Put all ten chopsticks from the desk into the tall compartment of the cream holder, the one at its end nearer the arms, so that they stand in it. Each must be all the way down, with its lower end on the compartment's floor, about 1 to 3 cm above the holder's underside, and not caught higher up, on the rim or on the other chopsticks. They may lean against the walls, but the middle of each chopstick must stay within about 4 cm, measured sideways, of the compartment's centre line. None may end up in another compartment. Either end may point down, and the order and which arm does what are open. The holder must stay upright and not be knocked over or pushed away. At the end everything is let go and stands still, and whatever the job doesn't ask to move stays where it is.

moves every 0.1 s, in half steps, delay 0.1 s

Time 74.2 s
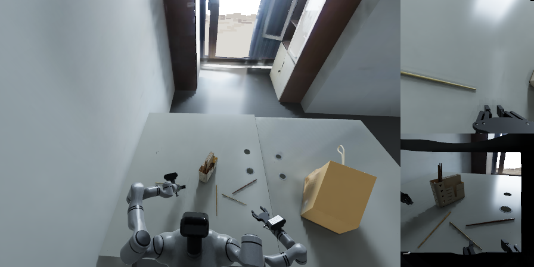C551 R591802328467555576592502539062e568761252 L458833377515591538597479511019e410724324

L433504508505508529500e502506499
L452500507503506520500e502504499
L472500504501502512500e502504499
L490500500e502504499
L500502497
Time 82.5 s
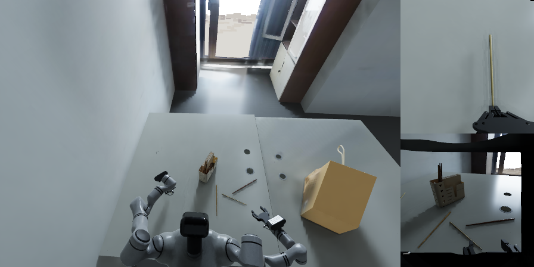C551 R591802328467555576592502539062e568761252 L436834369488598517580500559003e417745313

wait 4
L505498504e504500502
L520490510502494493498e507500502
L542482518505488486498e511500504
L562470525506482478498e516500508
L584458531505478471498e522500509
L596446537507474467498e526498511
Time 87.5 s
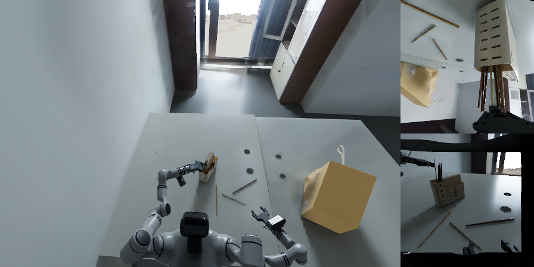C551 R591802328467555576592502539062e568761252 L507781400585529544453506588002e443748313

L492550506
L492536506
L493522508
L494516505
L494506505501500502514
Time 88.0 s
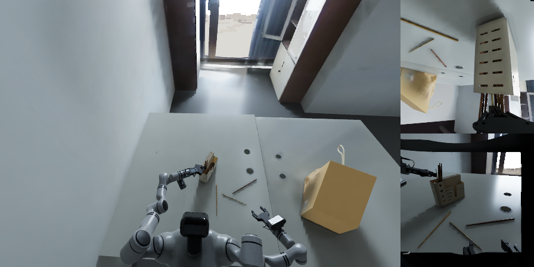C551 R591802328467555576592502539062e568761252 L507791400585529544452507588002e439747315

L494500502501500502509
L488488501500498500505
L485484494
L475472481498502501508
L465458474500502500509e488534464
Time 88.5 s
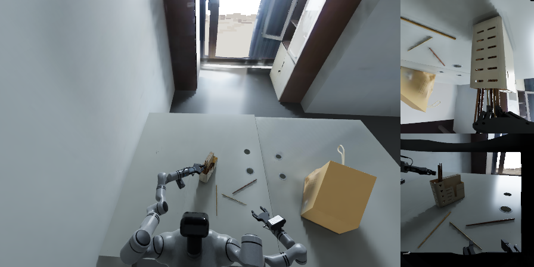C551 R591802328467555576592502539062e568761252 L503786399585529544452507587013e439749312

L458452474501500502506e480532465
L455452474
L473474485
L494500492
L501508494
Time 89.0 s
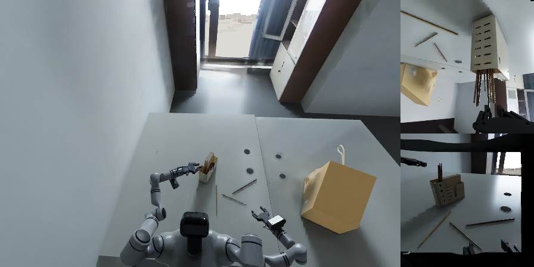C551 R591802328467555576592502539062e568761252 L496777395585529545452506588019e436754307

L499504498
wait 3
L477506493e488502497
L421518473499500498500e459510486
L353528447498498497500e424518470
L314532419e404520450
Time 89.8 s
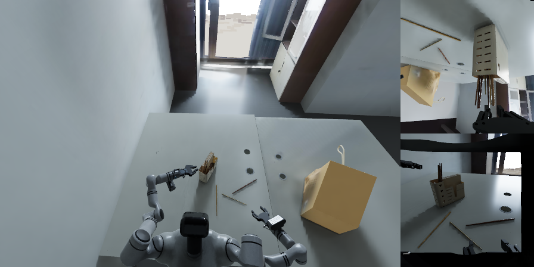C551 R591802328467555576592502539062e568761252 L482780388586528543453508588019e430756303

L314524396502498499500e402518439
L346514394503500500500e418510439
L400508426e447504455
L458502469e479502479
L489496496
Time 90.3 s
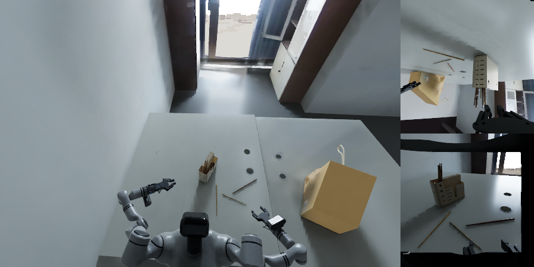C551 R591802328467555576592502539062e568761252 L451784368586528543453507588019e413758293

L498496501
hold
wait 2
R493508510497496500500e505500506
R474530535492482499500e519498528
R449558562486466495500e535496556
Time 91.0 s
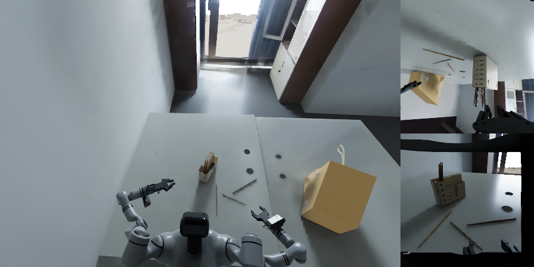C551 R588805330462557573590503544062e570760256 L451784368586528543453507588019e413758292

R434576576479452489500e544490580
R434588568474444480500e547480597
R454586555473438465500e543472608
R482578539473440458500e534464607
R514558532479448456500e526460599
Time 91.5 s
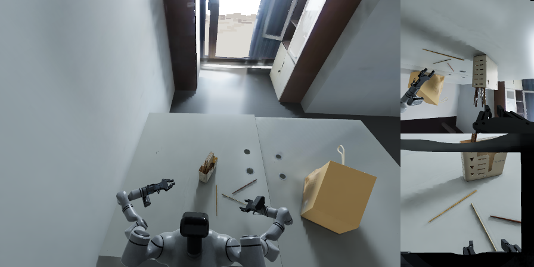C551 R574829344451581532558503581062e579756276 L451784368586528544453507588019e413758292

R533536523485460461500e516464576
R531516517492474473500e509474548
R516504511496490488500e504488522
R505500504
hold
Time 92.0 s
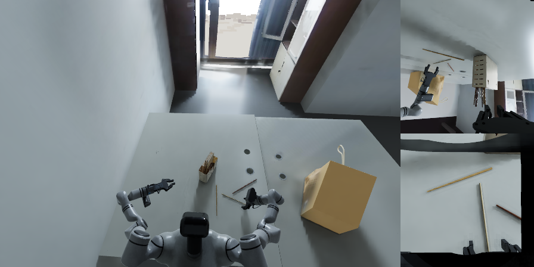C551 R578834347463591516541500591062e582751289 L451784368586528544453507588019e413758292

hold
hold
R500504503500500500460
R496508505500500500460
R495508506502498499471
